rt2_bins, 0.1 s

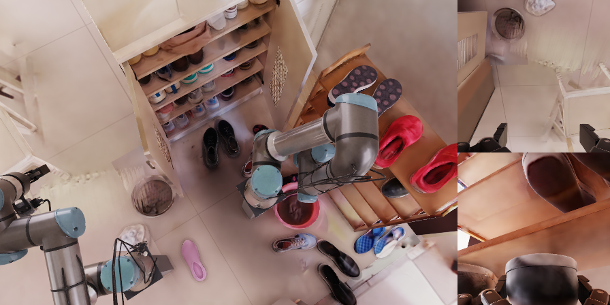R -121 -767 643, -32 -76 -56, 90 -43 7, 81. L 379 356 986, 47 -1 -88, 2 100 0, 87. Camera -148 -45 1979, 25 -16 -95, -53 -85 0

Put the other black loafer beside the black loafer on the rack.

0 124 129 127 127 129 128 137 128 128 128 128 128 128 2
